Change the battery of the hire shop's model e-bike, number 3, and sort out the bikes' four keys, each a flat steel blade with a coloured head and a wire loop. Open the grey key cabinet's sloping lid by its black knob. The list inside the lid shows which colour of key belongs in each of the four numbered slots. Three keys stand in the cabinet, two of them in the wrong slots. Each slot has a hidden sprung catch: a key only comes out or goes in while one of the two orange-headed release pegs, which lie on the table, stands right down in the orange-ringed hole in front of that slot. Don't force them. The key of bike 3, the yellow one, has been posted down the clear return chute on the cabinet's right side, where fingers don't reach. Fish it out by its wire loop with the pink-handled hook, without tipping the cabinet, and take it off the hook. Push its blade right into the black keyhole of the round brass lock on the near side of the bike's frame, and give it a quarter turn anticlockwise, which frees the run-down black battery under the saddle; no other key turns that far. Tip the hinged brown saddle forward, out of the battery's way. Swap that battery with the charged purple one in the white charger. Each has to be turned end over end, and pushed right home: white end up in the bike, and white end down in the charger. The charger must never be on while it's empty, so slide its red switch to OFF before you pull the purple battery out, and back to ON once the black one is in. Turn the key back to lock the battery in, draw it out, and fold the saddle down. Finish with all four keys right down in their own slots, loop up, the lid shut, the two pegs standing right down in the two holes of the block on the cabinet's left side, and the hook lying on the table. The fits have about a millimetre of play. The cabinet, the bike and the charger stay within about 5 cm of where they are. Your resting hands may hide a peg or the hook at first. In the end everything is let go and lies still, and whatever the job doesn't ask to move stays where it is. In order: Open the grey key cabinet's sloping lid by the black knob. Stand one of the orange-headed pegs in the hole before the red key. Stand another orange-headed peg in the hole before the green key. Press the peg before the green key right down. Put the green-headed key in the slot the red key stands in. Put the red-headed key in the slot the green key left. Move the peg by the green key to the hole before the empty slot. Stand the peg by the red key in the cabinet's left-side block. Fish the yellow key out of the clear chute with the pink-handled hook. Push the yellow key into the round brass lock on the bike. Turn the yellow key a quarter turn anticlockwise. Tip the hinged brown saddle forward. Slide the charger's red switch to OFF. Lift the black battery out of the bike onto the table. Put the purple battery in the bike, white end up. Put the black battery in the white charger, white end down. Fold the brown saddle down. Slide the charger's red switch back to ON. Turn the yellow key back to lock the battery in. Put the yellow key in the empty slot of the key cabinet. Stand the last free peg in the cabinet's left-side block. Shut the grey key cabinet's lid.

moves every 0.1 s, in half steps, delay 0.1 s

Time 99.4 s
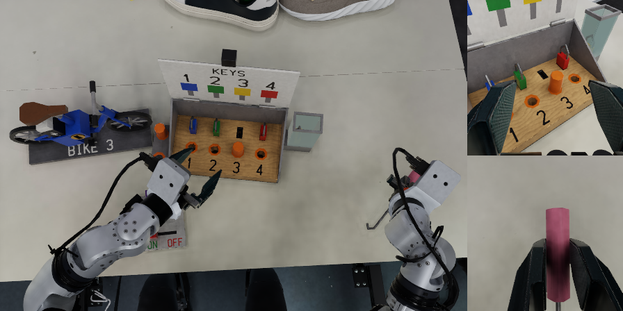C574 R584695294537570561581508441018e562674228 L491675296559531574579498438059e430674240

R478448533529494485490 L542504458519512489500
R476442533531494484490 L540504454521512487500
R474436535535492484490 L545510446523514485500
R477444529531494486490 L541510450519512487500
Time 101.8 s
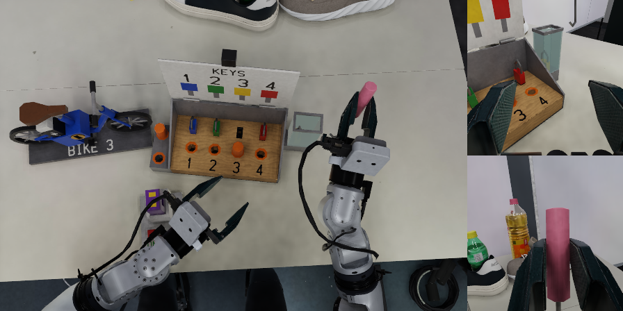C574 R549649317519472594598507482018e553681234 L503676284571509570570500429059e432681230

R460470502527492489490
R466478500522494491490
R470482498520494493490
R474482497518496495490
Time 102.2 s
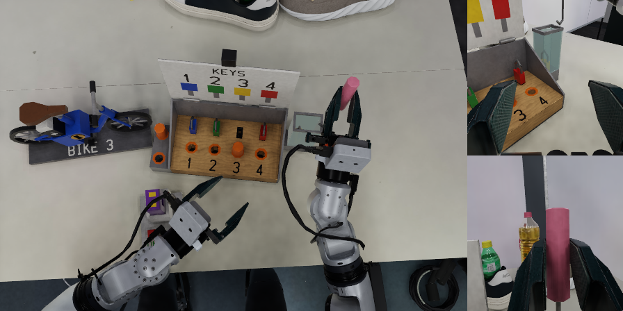C574 R543647318513461591599503488018e551682235 L503676284571509570570500429059e432681230

R476480495518496495490
R478480495516496495490
R478480497516494495490
R478480497516494495490
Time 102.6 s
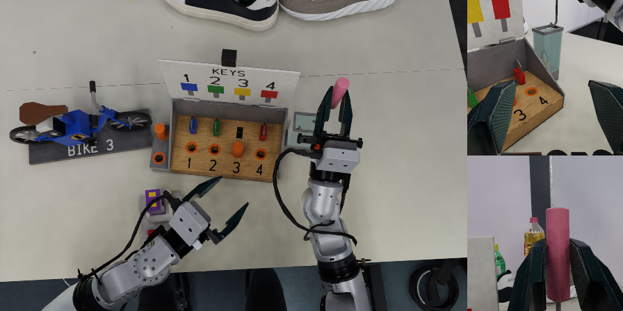C574 R540648319510456589599501490018e549683236 L503676284571509570570500429059e432681230

R484480495514496497490
R488480493510498499490
R492478494510498499490
R494478494508498500490
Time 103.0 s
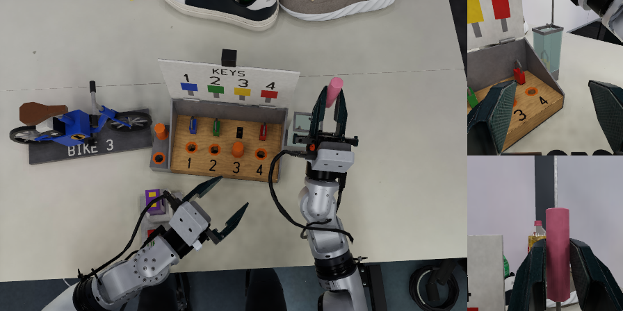C574 R538648319508453588600500491018e548683236 L503676284571509570570500429059e432681230

R494478494508498500490
R494480494508500500490
R496482496506500500490
R496488496
